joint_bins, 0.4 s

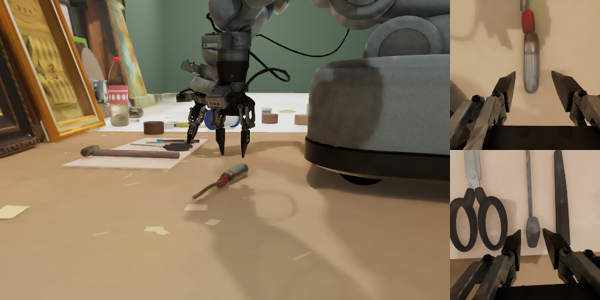R joints -17 60 -68 78 106 -16 45, 436 -103 22, 30 4 -95, 14 -99 0, 30. L joints 74 -39 10 -109 -136 -32 -60, 188 242 63, 0 -2 -100, 99 -17 0, 48. Camera -32 979 215, 30 -93 -19, -95 -31 0

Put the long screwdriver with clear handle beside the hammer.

135 113 131 155 134 125 141 77 129 114 126 150 134 143 136 122
